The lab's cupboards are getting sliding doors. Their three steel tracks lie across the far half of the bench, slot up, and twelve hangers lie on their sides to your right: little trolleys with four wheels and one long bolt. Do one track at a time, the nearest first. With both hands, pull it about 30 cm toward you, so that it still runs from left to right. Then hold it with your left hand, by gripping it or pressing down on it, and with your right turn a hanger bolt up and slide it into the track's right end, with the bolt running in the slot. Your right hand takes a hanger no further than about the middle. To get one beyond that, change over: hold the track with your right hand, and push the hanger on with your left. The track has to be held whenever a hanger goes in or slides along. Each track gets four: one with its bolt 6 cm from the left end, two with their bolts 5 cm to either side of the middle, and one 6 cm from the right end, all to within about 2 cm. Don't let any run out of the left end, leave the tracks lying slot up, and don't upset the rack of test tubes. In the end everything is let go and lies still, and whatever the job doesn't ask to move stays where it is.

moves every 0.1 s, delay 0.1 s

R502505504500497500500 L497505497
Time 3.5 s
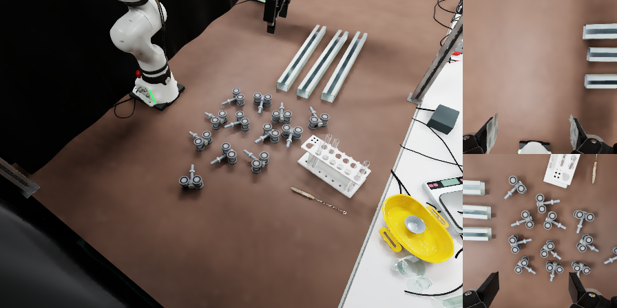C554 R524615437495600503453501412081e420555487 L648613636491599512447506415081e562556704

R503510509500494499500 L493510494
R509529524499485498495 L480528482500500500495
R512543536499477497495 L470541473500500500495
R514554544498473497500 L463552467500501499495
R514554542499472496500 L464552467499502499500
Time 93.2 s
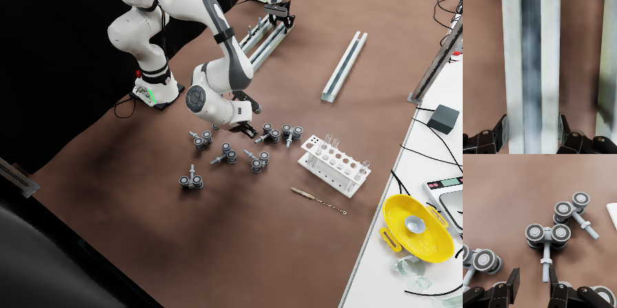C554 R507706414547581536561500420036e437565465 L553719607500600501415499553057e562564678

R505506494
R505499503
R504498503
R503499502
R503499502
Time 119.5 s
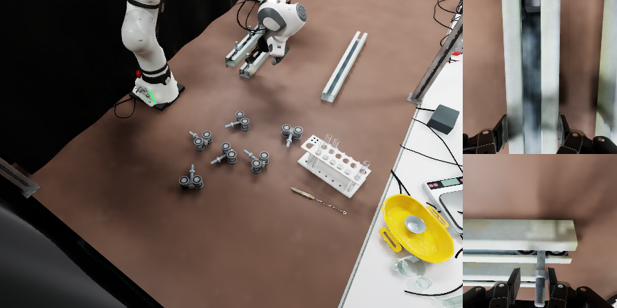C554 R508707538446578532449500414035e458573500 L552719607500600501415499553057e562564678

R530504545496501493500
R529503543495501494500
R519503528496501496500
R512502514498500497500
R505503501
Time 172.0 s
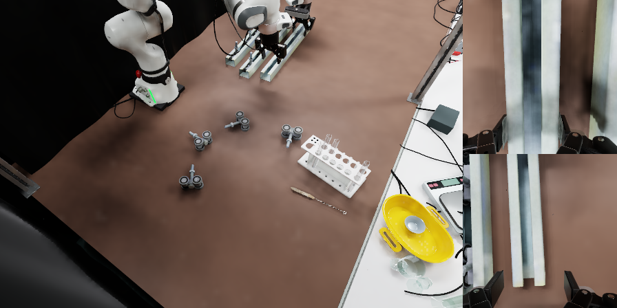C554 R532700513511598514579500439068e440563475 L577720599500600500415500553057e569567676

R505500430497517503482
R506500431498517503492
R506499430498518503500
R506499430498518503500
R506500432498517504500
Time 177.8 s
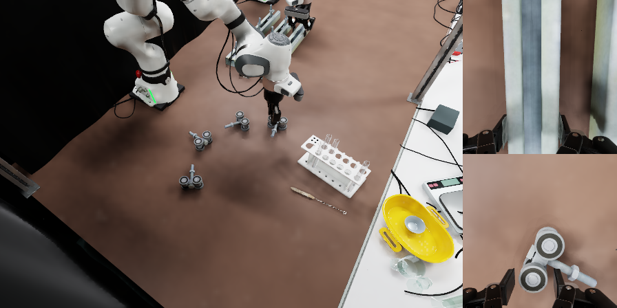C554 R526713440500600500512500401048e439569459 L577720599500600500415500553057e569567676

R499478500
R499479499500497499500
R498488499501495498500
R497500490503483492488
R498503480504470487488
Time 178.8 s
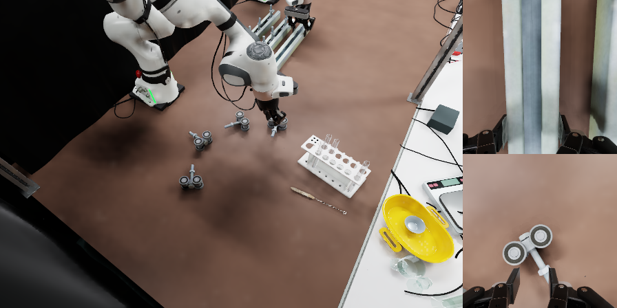C554 R526707429520596518567500426036e425573445 L577720599500600500415500553057e569567676

R499503478514463490500
R501500482512474492500
R499501483509482496500
R501501496506479497500
R503500496506486499500
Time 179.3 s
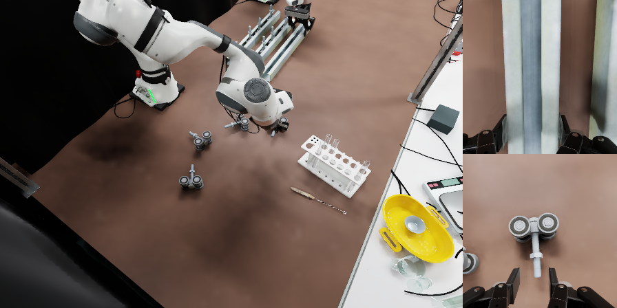C554 R525706423516589543594500466036e416586429 L577720599500600500415500553057e569567676

R500504491504497499500
R498504502
R501501504e504495504
Re504496503
R499503500
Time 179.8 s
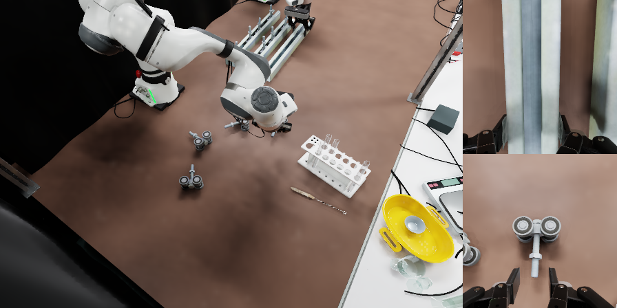C554 R525707420515587547595500469036e417590426 L577720599500600500415500553057e569567676

R501502501
hold
hold
R501506501
R501510502
R503524506
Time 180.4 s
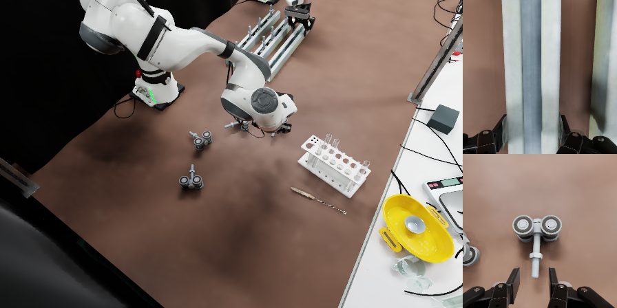C554 R525709421515587547595500469036e418591426 L577720599500600500415500553057e569567676

R504534508
R504530507499500500464
R502517503499500500464
R500502499499500501467
R499499499500500501477
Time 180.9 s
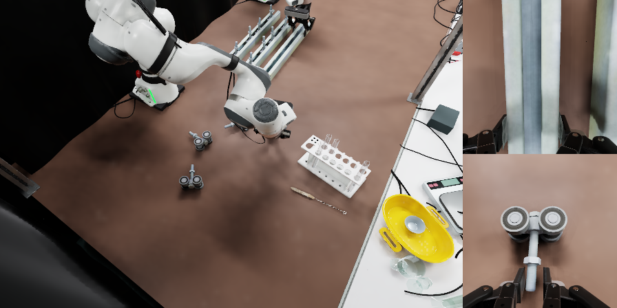C554 R527720424515587546595500469012e421596423 L577720599500600500415500553057e569567676

R499500499500500500488
R499500500500500500488
R499500500500500500488
R499497500
R499495501
R500486503
R502478506
R502472508
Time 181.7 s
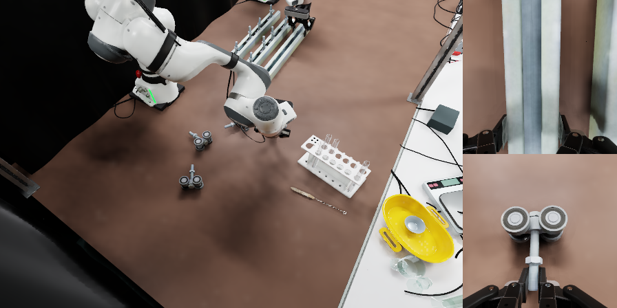C554 R527716424515588546595500469012e421594425 L577720599500600500415500553057e569567676

R502472508
R501478507497500501490
R501482506494500502490
R502481508485500506490
R504476508477501508490
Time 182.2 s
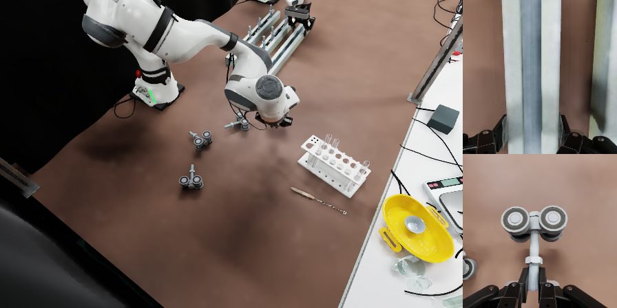C554 R527706427512592537595500469012e421583434 L577720599500600500415500553057e569567676

R504468509475500508490
R502465509478500507490
R499469504486503505490
R498471505491506503490
R496482522489517506490
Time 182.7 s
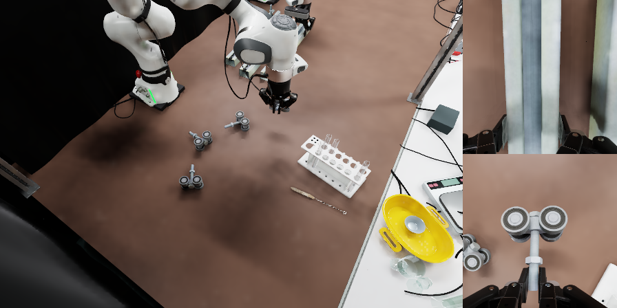C554 R528689432501600502592500461012e428566457 L577720599500600500415500553057e569567676

R495491522489516506490
R496497533486518508490
R497497517490516505490
R495498523488519511490
R497497523490519509490
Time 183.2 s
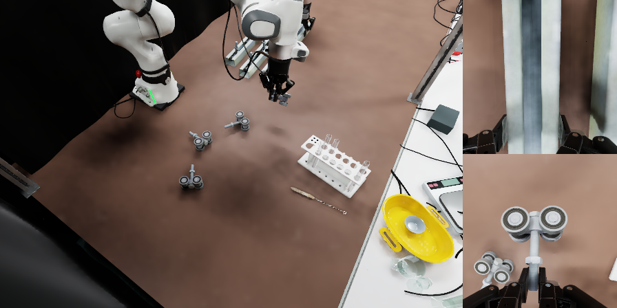C554 R525688444487598486576501435012e433563468 L577720599500600500415500553057e569567676

R497497534486523515490
R498498524489520510490
R495498537488526519490
R493497548487537524490
R490495562490542534490
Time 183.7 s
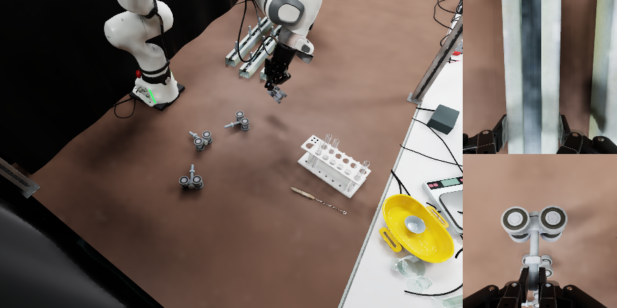C554 R519688464448583480535500406012e449573466 L577720599500600500415500553057e569567676

R497496564495542532490
R495497556501543525490
R494500558504543519490
R494513554503537509490e498503491
R493524546501530503490e489489493
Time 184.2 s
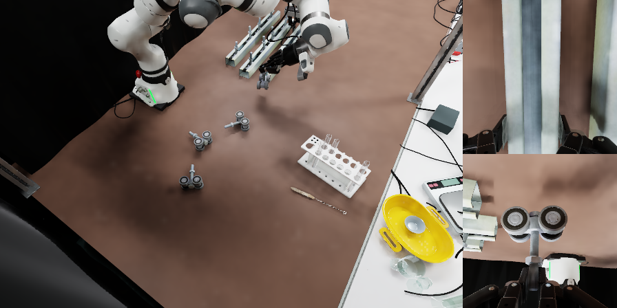C554 R516691495422553533461500408012e470595462 L577720599500600500415500553057e569567676

R495527526500517499490
R495520512501506500490
R501510501
R501504501
R500498501
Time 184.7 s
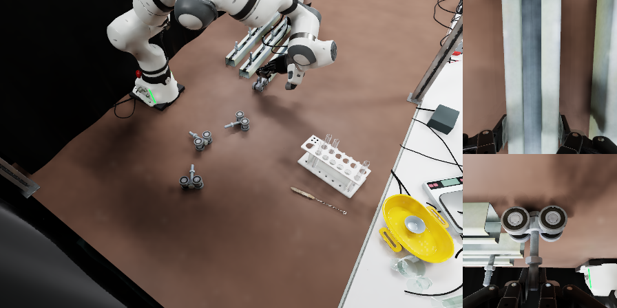C554 R515702502429554544447500415012e468595460 L577720599500600500415500553057e569567676

R500497500
R500497500
R500497500
R500497500
R500497500
R500497500
R500498500
hold
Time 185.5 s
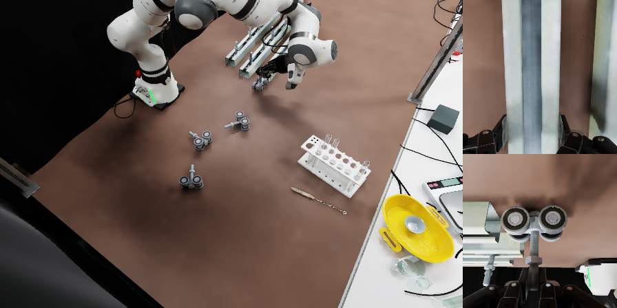C554 R515701502428554544448500415012e469595460 L577720599500600500415500553057e569567676

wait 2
R501500502500500501490
R501500503
R503503506500500504490
R504505509501500505490
R505505508501500505490
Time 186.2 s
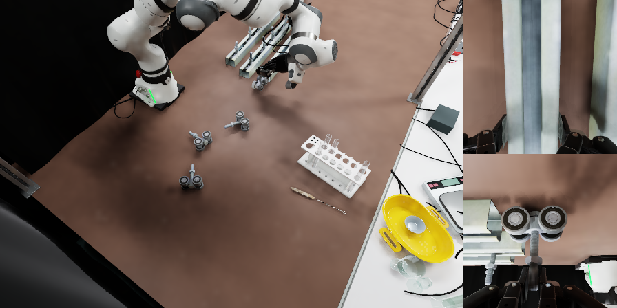C554 R515701504426551544448498415012e470597460 L577720599500600500415500553057e569567676

R504503505
R504499504
R504500506
R504501508
R505501508
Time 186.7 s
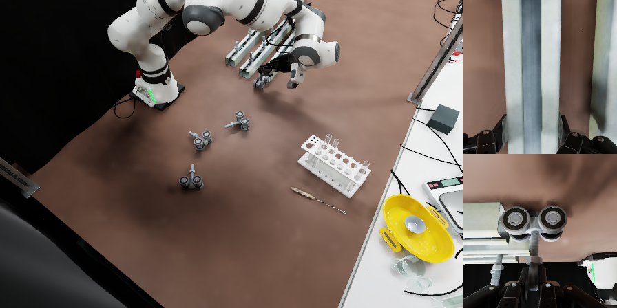C554 R517702507425549544448497415012e473601462 L577720599500600500415500553057e569567676

R504500505
R502500502
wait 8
R501500502
R502500503
R506500509
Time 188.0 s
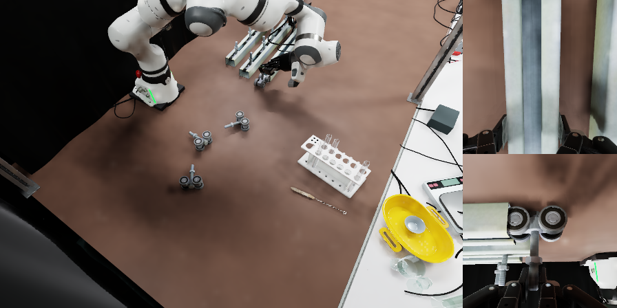C554 R519702509425549544448497415012e474603463 L577720599500600500415500553057e569567676

R510500514
R512500519500500501490
R513500519
R512500517
R511500515
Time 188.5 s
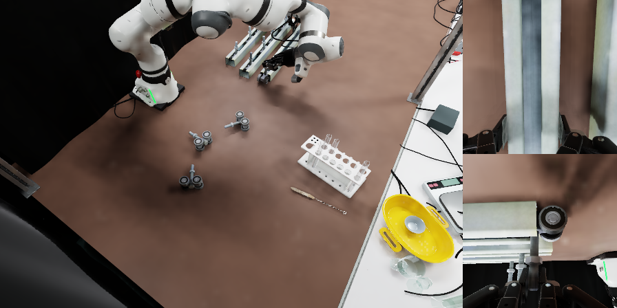C554 R524702518425549545447497415012e477607466 L577720599500600500415500553057e569567676

R507500511500501500522
R504500506500501500522
R502505501500500500521
R501511500500500499511
R501517502
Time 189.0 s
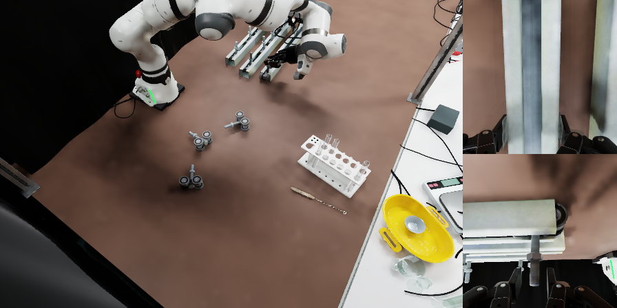C554 R526703521425548546446497416034e479609468 L577720599500600500415500553057e569567676

R501517502
R508511511498500497500
R515506521497501494500
R524503536496502491500
R528504545496502490500
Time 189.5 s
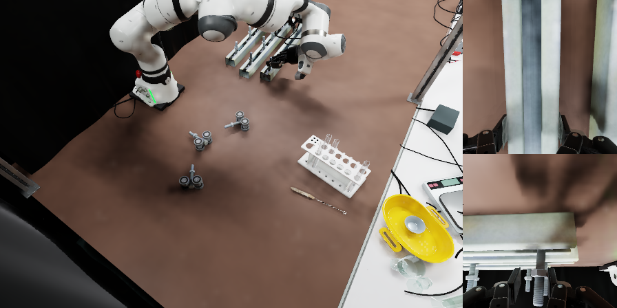C554 R531706529430554546445499417034e480611472 L577720599500600500415500553057e569567676

R531505548496503489500
R531505547496503489500
R532505546497503488500
R531504545497503489500
R531505544497502489500
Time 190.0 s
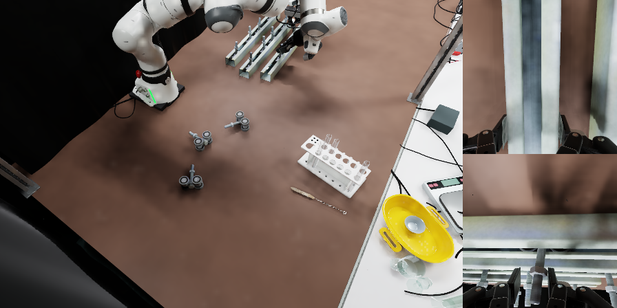C554 R547706554444569546441506420034e483611484 L577720599500600500415500553057e569567676

R529505541497502489500e504507531
R520505527498501492500e503504523
R512504515499501495500
R505503502
R504503499
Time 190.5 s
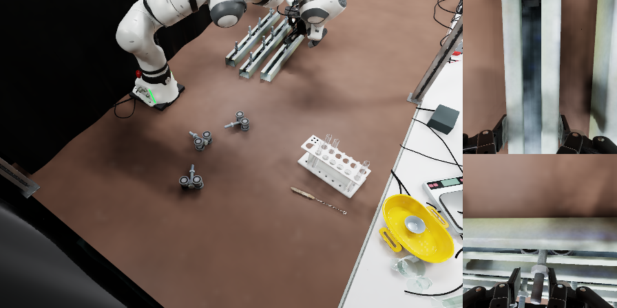C554 R555707567453575546440510421034e484613493 L577720599500600500415500553057e569567676

R501503500
R501503501
R501503501
R501503500
R501502500
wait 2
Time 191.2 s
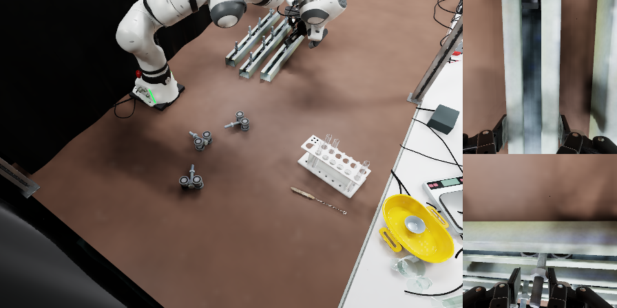C554 R555708567453576546440511421034e484612493 L577720599500600500415500553057e569567676

hold
R500492499
R500483499
R498466497
R495457496
R486471481
R477490468
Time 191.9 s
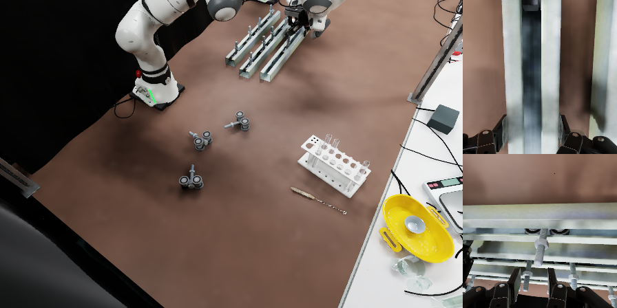C554 R554693564454577544440510420034e480603489 L577720599500600500415500553057e569567676

R466503451
R461500442
R457496439
R457498441
R458500442
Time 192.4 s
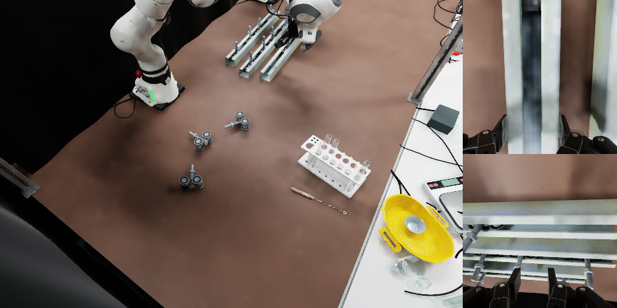C554 R536694534453576545440510420034e467585476 L577720599500600500415500553057e569567676

R459500441e468469491
R459498441e468472495
R459499442
R458499443499500500500
R458500440499500498500
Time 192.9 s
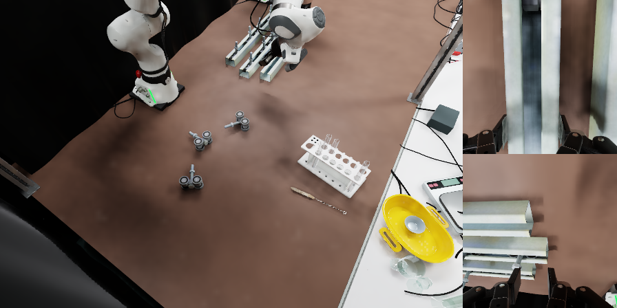C554 R516694503454576545440510421034e450571472 L577720599500600500415500553057e569567676

R454499444495501495500
R450500449493502493500
R444501453491502492500
R444501455491503492500
R444501454491503492500
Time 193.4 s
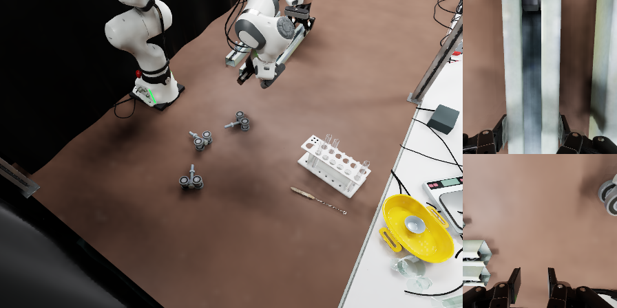C554 R492694474464586536439507421034e430559481 L577720599500600500415500553057e569567676

R443501455492503492500
R444501455492503492500
R444501454491503492500
R444505454490503493500
R444509454490503494500
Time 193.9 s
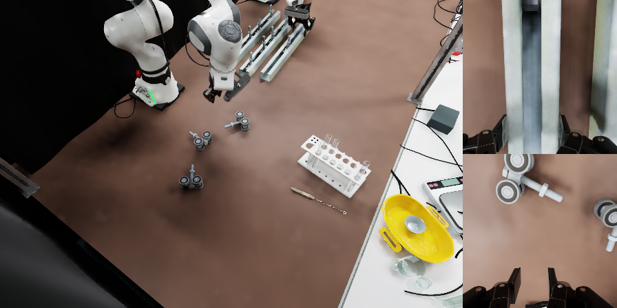C554 R461694446480596521435503424034e413554495 L577720599500600500415500553057e569567676

R446522455491503494500
R449531457491503494500e498499480
R466532472494502496500
R482526486497501498500
R497512496
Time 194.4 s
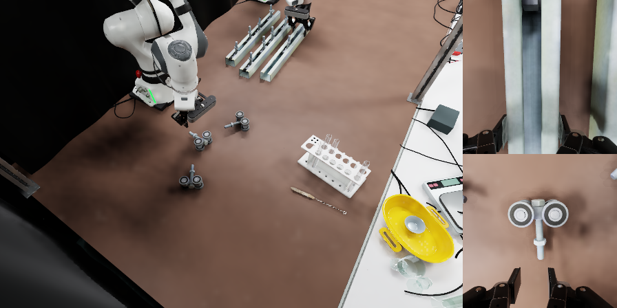C554 R444706431489599511432500427034e410554493 L577720599500600500415500553057e569567676

R497504499
R498500501
hold
hold
hold
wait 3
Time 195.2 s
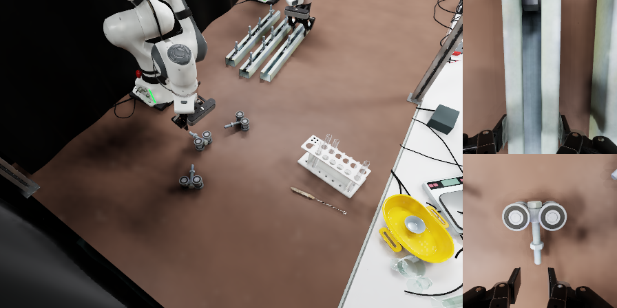C554 R443708431488599510432500427034e413554487 L577720599500600500415500553057e569567676

hold
R500505500
R500510500
R500525499
R500535499500499500500
R500531499500499500466
R501518498500500500466
R501504497500500500470
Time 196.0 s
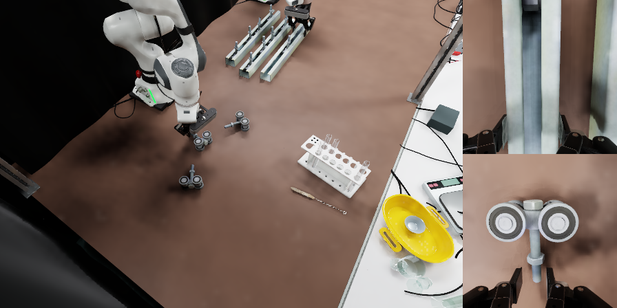C554 R443720431488599511432500426020e417556475 L577720599500600500415500553057e569567676

R501501499500500500480
R501501499500500500489
R501501499500500500489
R501501499500500500489
R501501500
R501501500
R501499499
R501496499
R503485497
R505475496
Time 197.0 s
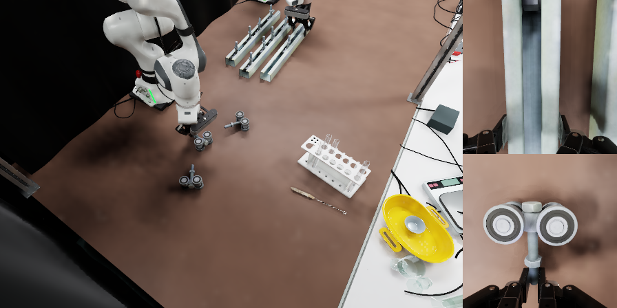C554 R443719430488599511432500426011e417556476 L577720599500600500415500553057e569567676

R506470495
R506473497
R504480497505500504490
R505482497509500509490
R507475494516500517490
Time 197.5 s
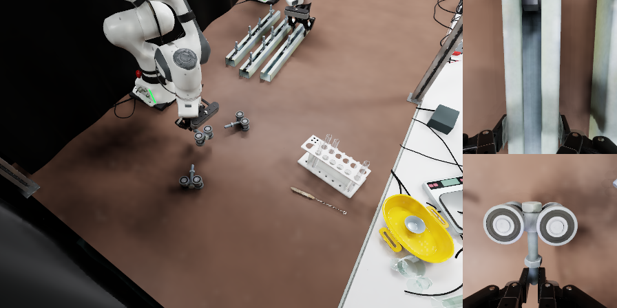C554 R446707429482597517433500426011e415555483 L577720599500600500415500553057e569567676

R508467491520500522490
R507459492517500518490
R507459493511500511490
R509468513509500510490
R516476527511500512490
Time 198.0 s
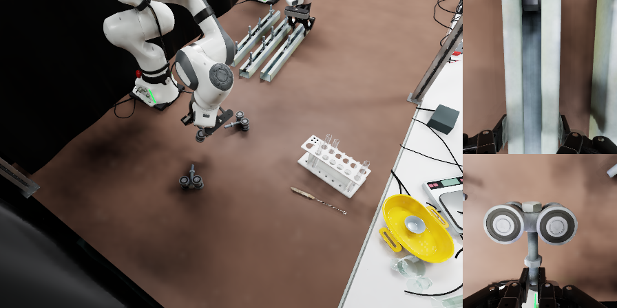C554 R448689427456580540432499426011e424560469 L577720599500600500415500553057e569567676

R535489543518500518490
R542494553523501523490
R548496557526501526490
R548495555524500525490
R546490554517500518490
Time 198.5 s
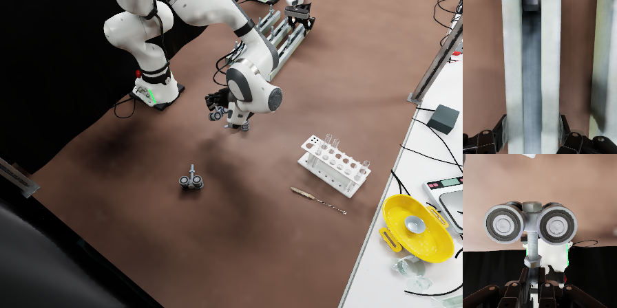C554 R467688455431537562433499426011e442574454 L577720599500600500415500553057e569567676

R548492555511500511490
R547492557504499504490
R545492557502497502490e527510519
R546496557501494500490e530513523
R546497557501491500490
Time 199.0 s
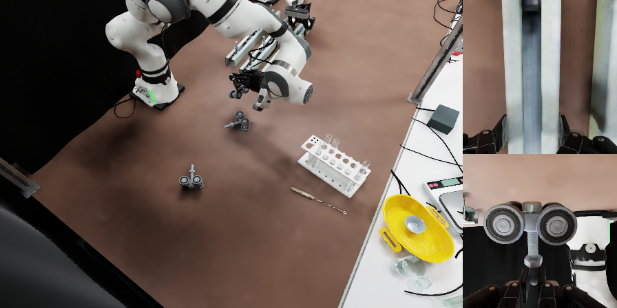C554 R491687484425525561437499422011e461591454 L577720599500600500415500553057e569567676

R543510552501490500490
R539521547501492501490
R524528527502495501490
R512529511502498501490
R504515498
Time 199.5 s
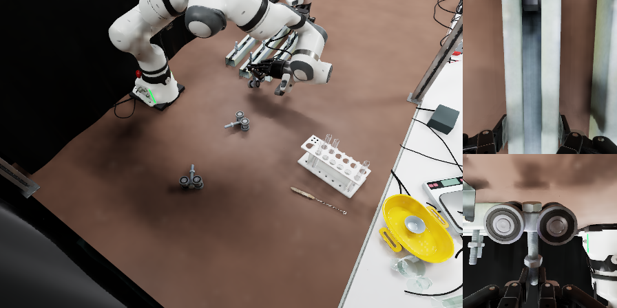C554 R506701504417523551447499415012e475606462 L577720599500600500415500553057e569567676

R502505498
R502503501500499498514
R501503502500499498512
R504504500495500491512
R506500497491500485500
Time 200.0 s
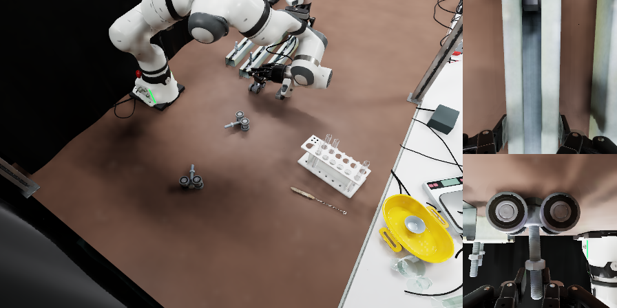C554 R507704504418527551447499415024e473603464 L577720599500600500415500553057e569567676

R510497493483500471500
R511498492478499464500
R504500495483500472500
R498500500491500485500
R501505500499501495500
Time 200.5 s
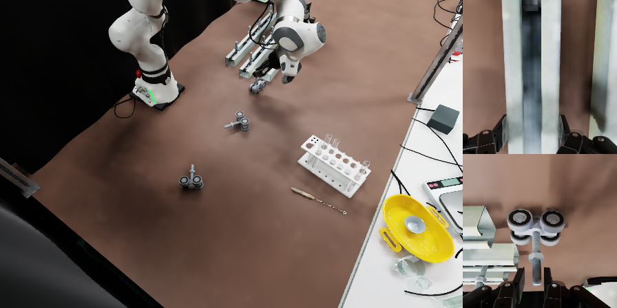C554 R512703501441573535447499415024e460579471 L577720599500600500415500553057e569567676

R501502499
R498497501
R500497501
R500497501
R499498500
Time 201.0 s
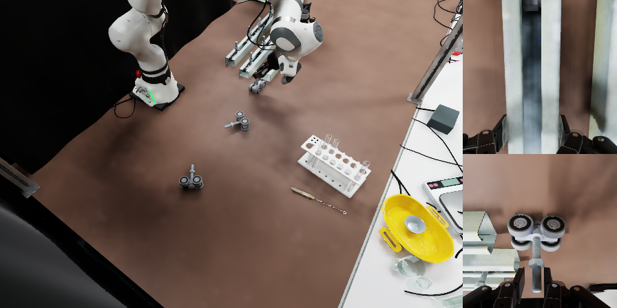C554 R513704500443574535447500415024e459578471 L577720599500600500415500553057e569567676

hold
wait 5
R501500500500502500500
R501500499500504500500
R501500498499505500476
R500500499499505500476
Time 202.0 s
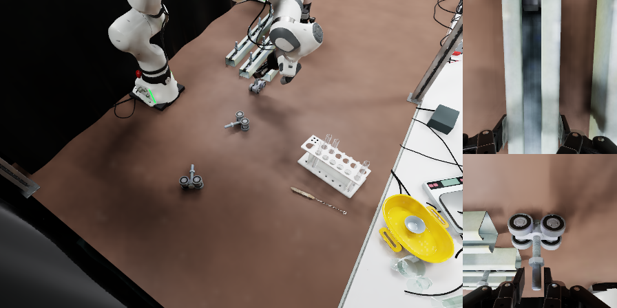C554 R513704500445574538443500418016e458577471 L577720599500600500415500553057e569567676

R500500501500503500480
R500500501500501500488
R500500500500500500488
R500500500500500500488
hold
R502499501500499500490
R503498502500498500490
R506496505500496500490
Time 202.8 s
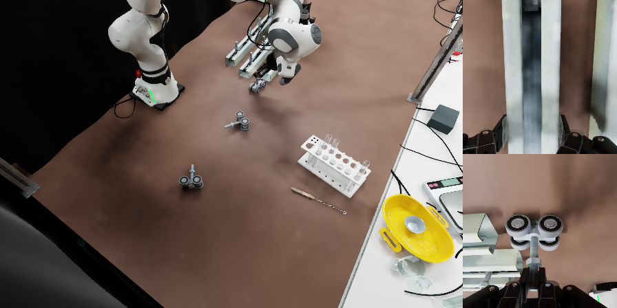C554 R513703500445574539442500418012e458577471 L577720599500600500415500553057e569567676

R508494507500494500490
R506495505500495501490
R503497502
R501498498
R501498498
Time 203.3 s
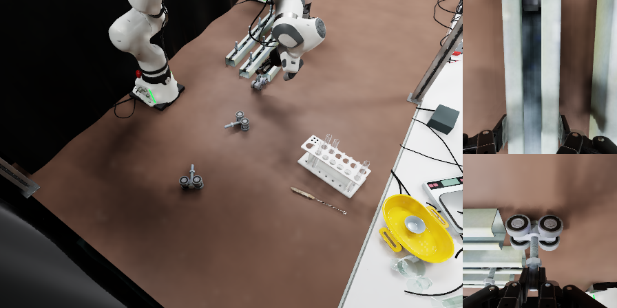C554 R515702503443574536447500415012e460578472 L577720599500600500415500553057e569567676

R501498499
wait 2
R501499501
R502500502500499500490
R503502504500498499490
R504503505
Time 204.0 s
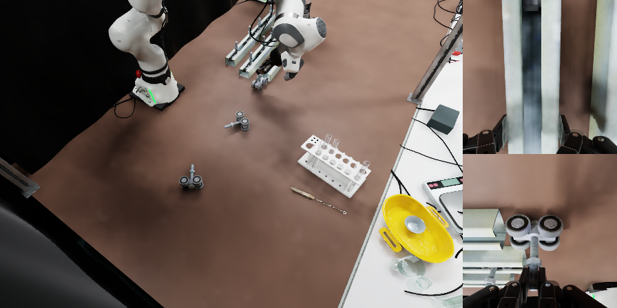C554 R516702503443574535448500414012e460578472 L577720599500600500415500553057e569567676

R504503504500499499490
R503502503
R504500505
R506500508
R506500508
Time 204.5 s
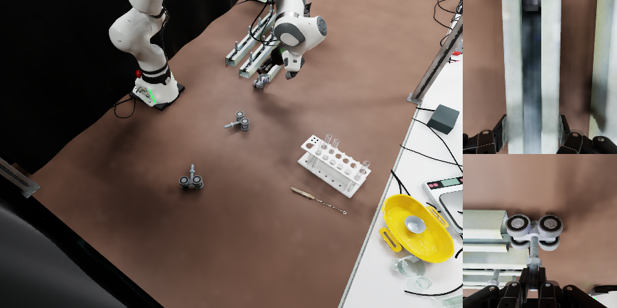C554 R517703506443575534449501414012e461579473 L577720599500600500415500553057e569567676

R503500504
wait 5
R501500502
R503500504
R507500511
R510500516
